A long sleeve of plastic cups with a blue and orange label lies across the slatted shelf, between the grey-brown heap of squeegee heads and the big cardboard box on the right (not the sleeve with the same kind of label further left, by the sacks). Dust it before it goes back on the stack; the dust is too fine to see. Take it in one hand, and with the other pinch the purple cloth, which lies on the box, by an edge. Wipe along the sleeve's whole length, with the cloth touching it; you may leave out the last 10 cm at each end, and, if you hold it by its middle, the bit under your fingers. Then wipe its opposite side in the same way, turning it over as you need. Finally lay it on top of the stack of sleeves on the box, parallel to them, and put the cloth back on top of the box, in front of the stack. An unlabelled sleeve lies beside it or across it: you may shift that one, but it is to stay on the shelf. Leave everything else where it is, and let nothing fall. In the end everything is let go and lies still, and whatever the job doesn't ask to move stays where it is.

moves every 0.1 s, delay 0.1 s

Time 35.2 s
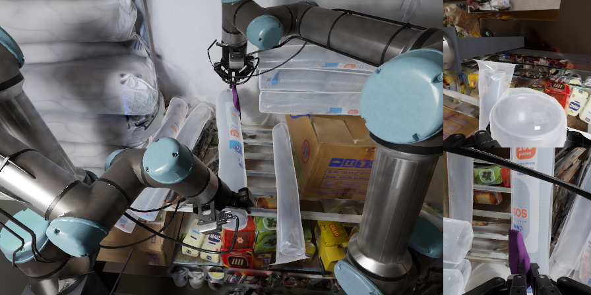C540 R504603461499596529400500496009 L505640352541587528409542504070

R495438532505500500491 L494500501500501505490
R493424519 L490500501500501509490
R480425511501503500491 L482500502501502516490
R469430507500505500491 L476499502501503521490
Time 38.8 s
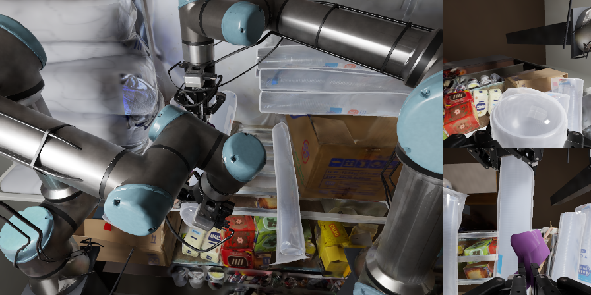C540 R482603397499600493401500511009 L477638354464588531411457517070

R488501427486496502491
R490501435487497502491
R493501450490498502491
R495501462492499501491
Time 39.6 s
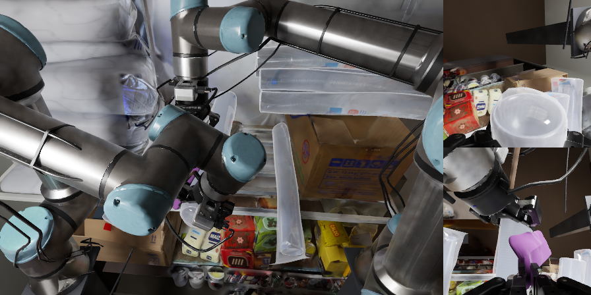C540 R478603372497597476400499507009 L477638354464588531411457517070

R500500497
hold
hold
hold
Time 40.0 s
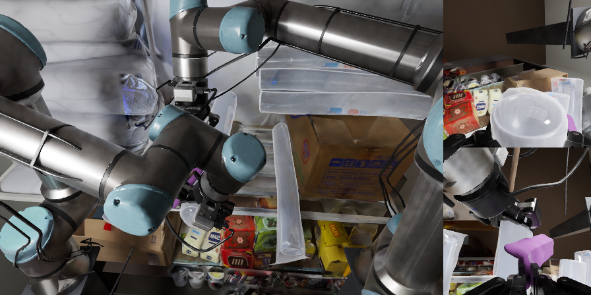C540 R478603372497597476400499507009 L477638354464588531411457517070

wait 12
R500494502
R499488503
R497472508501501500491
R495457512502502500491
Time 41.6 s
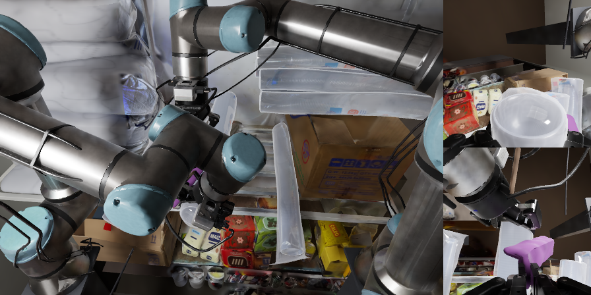C540 R478602372497597476400499507009 L477638354464588531411457517071

R493439517503503499491
R493424520504503499491
R503422523505503498491
R514423524506503498491
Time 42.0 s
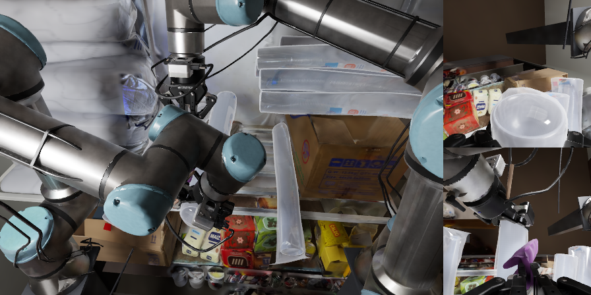C540 R476589375497597478400499509009 L477638354464588531411457517071

R537438524507502498491
R557452523508501499491
R580470522509499499491
R598482521510498499491
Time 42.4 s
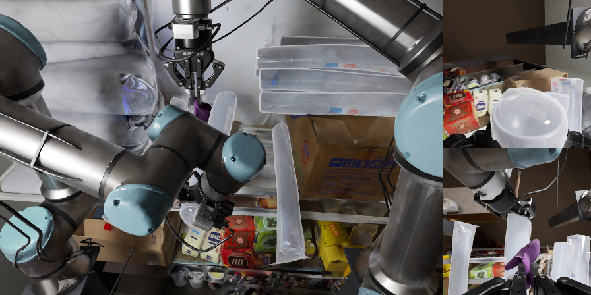C540 R483574381498599483401500511009 L477638354464588531411457517071

R610493521511497499491 L500496502503500500490
R616499521511497499491 L500492504504500499490
R616503523510498499491 L500484509508501499490
R614504524509498499491 L501478513511501499490
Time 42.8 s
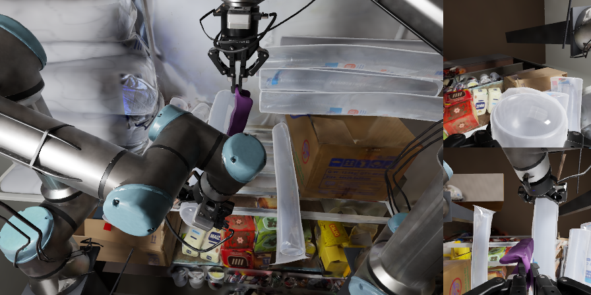C540 R512570388499600493400499508009 L477637355464587533411457516071

R608505528507498499491 L501469518516501499490
R603505532505499499491 L501462522520502499490
R598505536503499499491 L502455526523502499490
R594505539 L502451529524503499490
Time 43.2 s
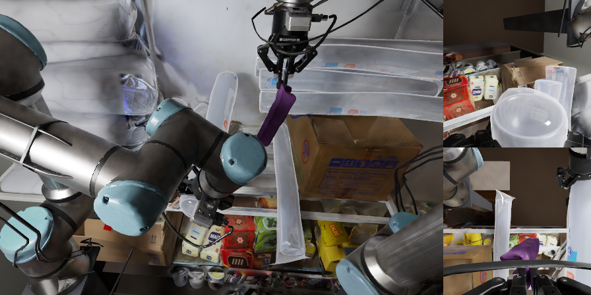C540 R537571396499600499400500507009 L477629359465582545411455511071

R592505540 L504449533523506499490
R591505541 L505450536521508500490
R588507539 L507452541518512500490
R586510538 L508454544515515501490
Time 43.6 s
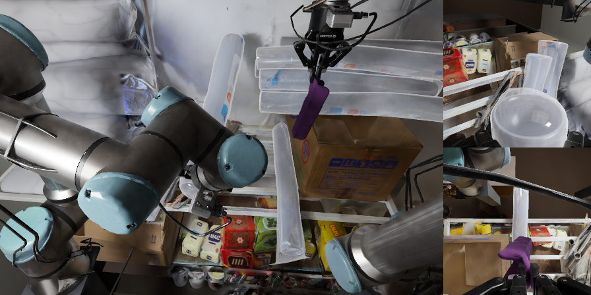C540 R556572405500600500400500506009 L477619366467573559412454507071

R580517532 L510457548510519502490
R575524527500500502491 L511459551507523503490
R571536518500500505491 L513460556504525505490
R568545511501500509491 L514461559502526505490
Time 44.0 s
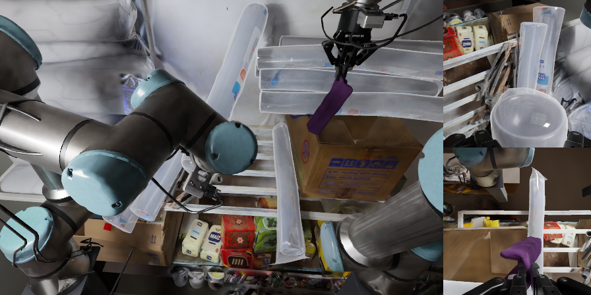C540 R578577414499600499400499506009 L480608379477566571415451518071

R569555505501500514491 L515461563501527506490
R571561501502500519491 L516460567500527507490
R571566499502501524491 L517458571499527508490
R570567497503501527491 L518456575499527509490
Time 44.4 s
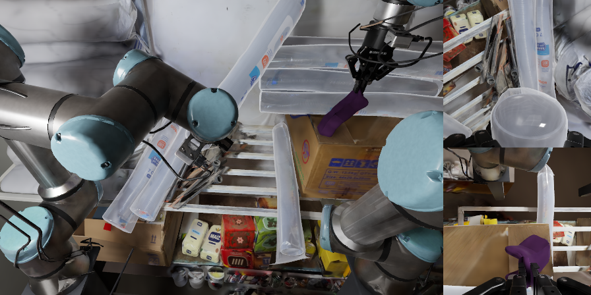C540 R595590415487599499401487506009 L484598394490566575424447536071

R565566497503501528491 L520454579499527509490
R561564496504501528491 L521453582499527510490
R552559496503501526491 L523452584500526510490
R545554497503501524491 L525451585500526510490
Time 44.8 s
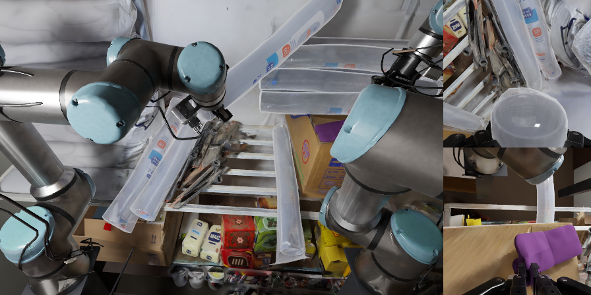C540 R610606415465594501407465506009 L488588412502567574438442553071

R535544497502500520491 L529452585501526510490
R528536498502500516491 L532453585501526509490
R519525499502500511514 L536453586502526509490
R512516499501500508510 L539454586502526509490
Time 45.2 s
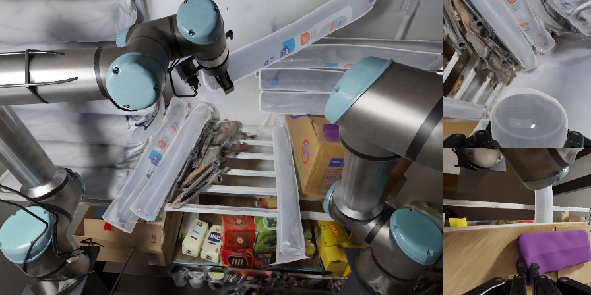C540 R618615415452587502413452506009 L494578430511568573454438564071

R507509500501500505527 L542456586503526509490
R504505500500500503527 L544457586503526509490
R502501500500500501532 L545462584503525509490
R502499500500500501521 L545466583503524508490
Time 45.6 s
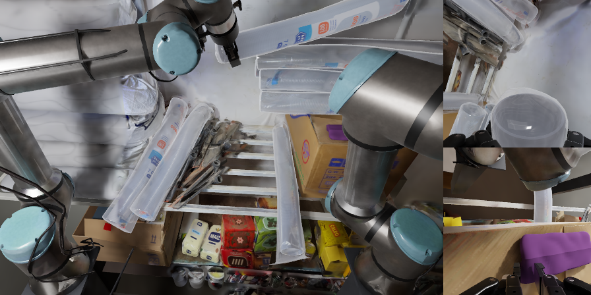C540 R620618414447585503415447505024 L504568450521568570474435571071

R505494499500500500515 L545473580503523508490
R509489498500500500506 L545479578502522507490
R513477497500500497500 L545487575502521506490
R516467495499500494500 L545493573501520505490
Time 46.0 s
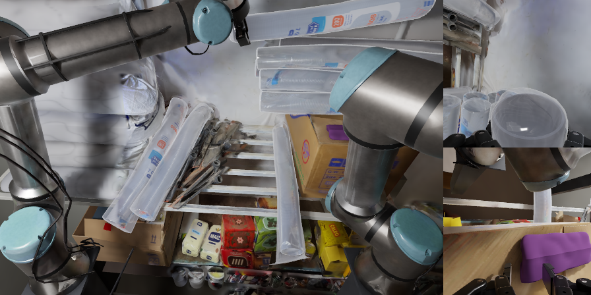C540 R621617414447585503415447505043 L515561469530569567492432573071

R517454492499500488500 L543499567501519505490
R516443490498501483500 L540504562501517504490
R513438488498501479500 L534509553501515504490
R509436488498500477500 L529513546501513504490
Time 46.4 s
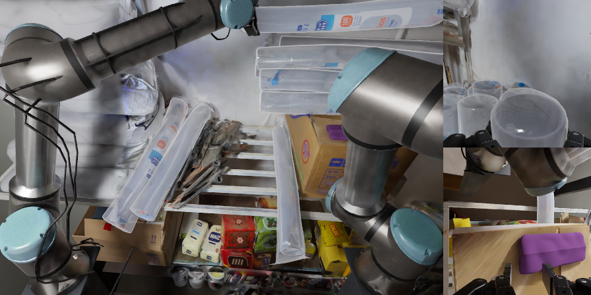C540 R625606412456590502411456506042 L526560487538570561508432572071

R506446489499500480500 L522515535501510504490
R504456491499500483500 L517517527500507504490
R502470494499500488500 L511518517500504503490
R501481497500500493500 L506519511500502503490
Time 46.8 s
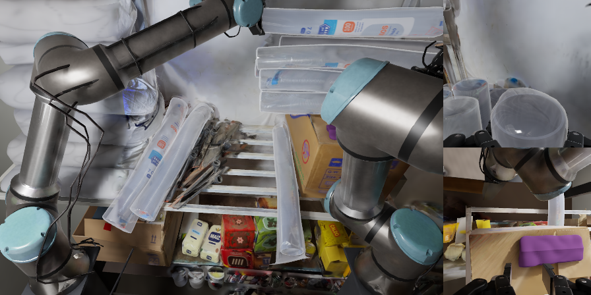C540 R627595410469595501405469506042 L531563495540570559516432571071

R500489498500500496500 L503517506
R500494499 L501516503
R499496500 L500514502
R499497500 L500511502500500501490
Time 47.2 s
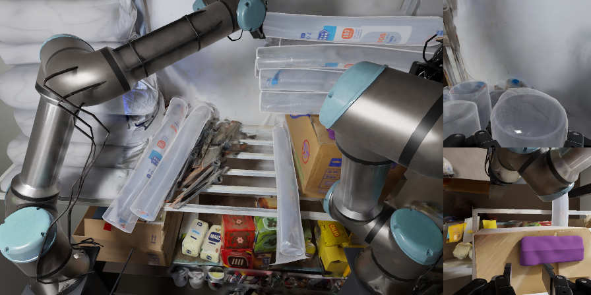C540 R627592409473596501404473506042 L532568497539571558518432571071

R499498500 L500507501
L499504501
L499502501
hold
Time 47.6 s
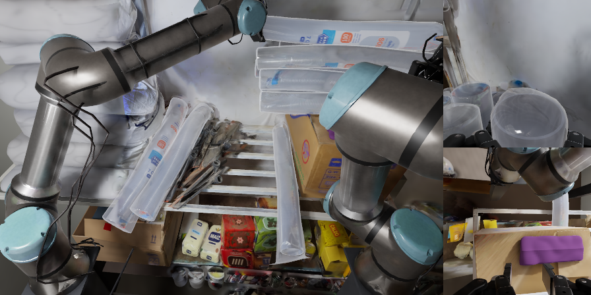C540 R627591409474597501404474506042 L532570497539572558519432571071

hold
hold
hold
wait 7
L501500500500500501518
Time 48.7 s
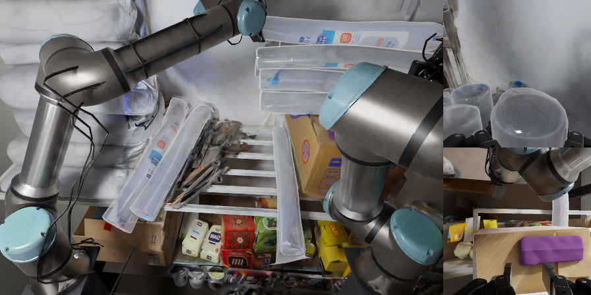C540 R627591409474597501404474506042 L532570497539571558519432571071

L501500500500500501518
L501500500500500501518
L501502499500500500518
L501503499500500500518
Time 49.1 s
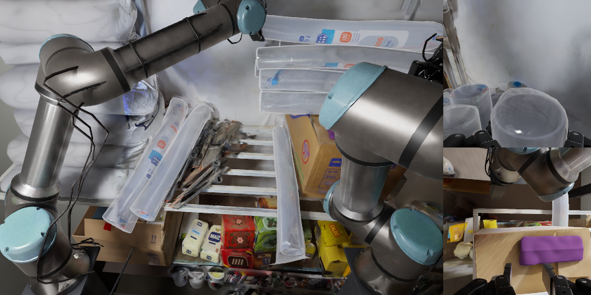C540 R627591409474597501404474506042 L532569497539571558519432571077

L501504499500500500505
L501503500
hold
hold
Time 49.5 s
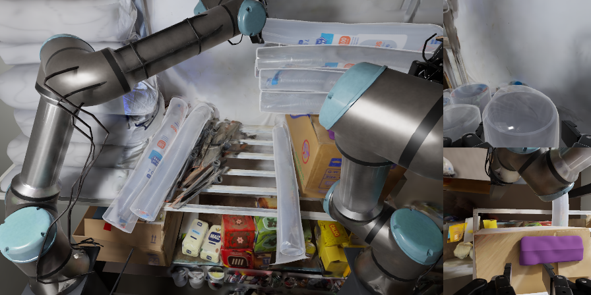C540 R627591409474597501404474506042 L532570497539571558519432571088

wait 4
L498497498
L496495496
L491489492
L487484487
L481476482
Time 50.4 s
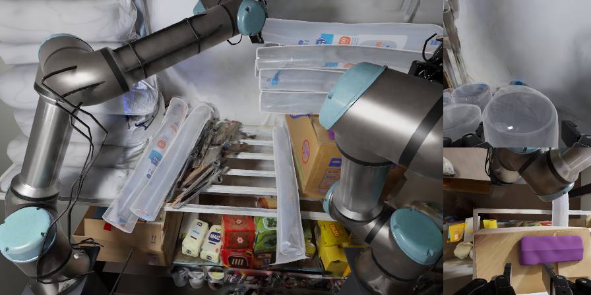C540 R627591409474597501404474506042 L531569496539571558519432571087

L477471477
L472466472
L468463468
L462462462
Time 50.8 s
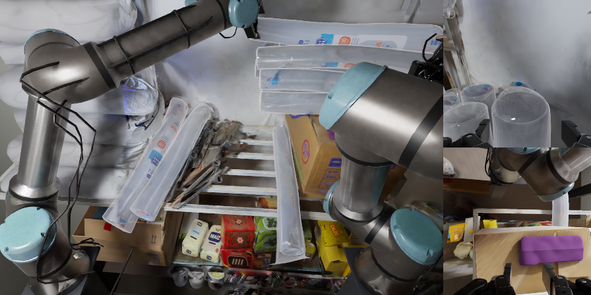C540 R627591409474597501404474506042 L527563491539571558519432571087

L458461458
L457464458
L458467458
L465474466
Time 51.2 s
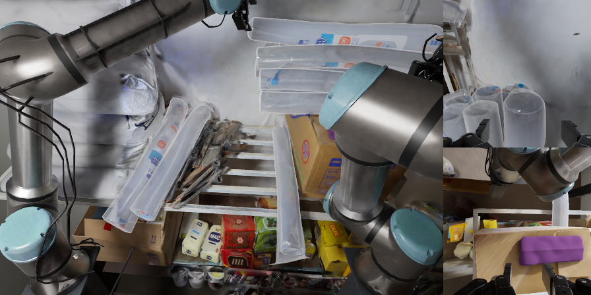C540 R627591409474597501404474506042 L518554481539571558519432571087

L471480472
L481487482
L488492489
L493496494
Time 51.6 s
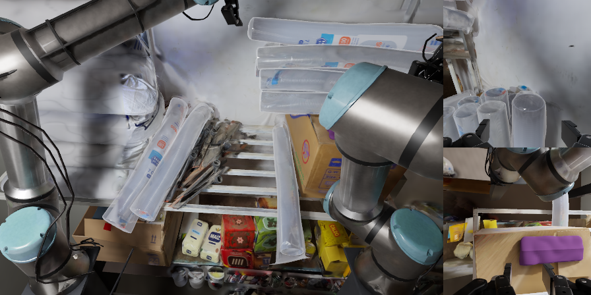C540 R627591409474597501404474506042 L511549474539571558519432571087

L496498497
L498499499
hold
hold
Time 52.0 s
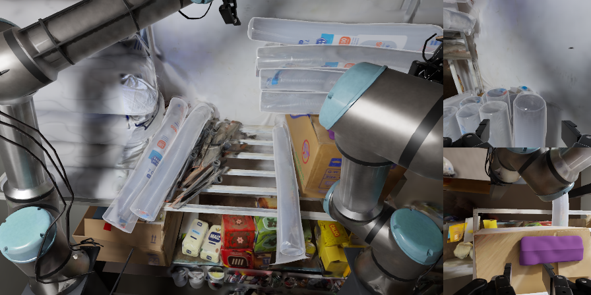C540 R627591409474597501404474506042 L509548473539571558519432571087

hold
hold
hold
hold
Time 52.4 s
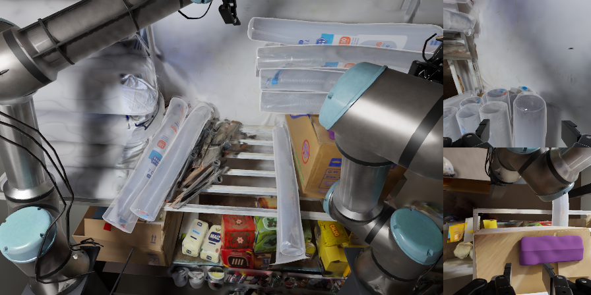C540 R627591409474597501404474506042 L509548473539571558519432571087

hold
hold
hold
hold
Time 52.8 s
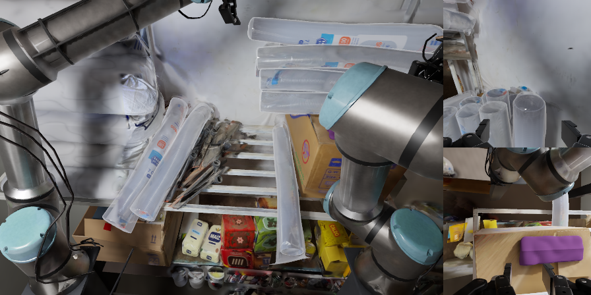C540 R627591409474597501404474506042 L509548473539571558519432571087

hold
hold
hold
hold
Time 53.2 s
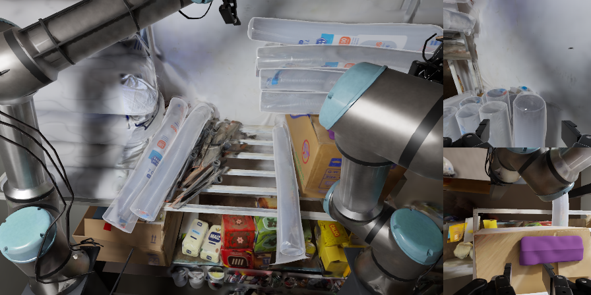C540 R627591409474597501404474506042 L510548473539571558519432571087

done
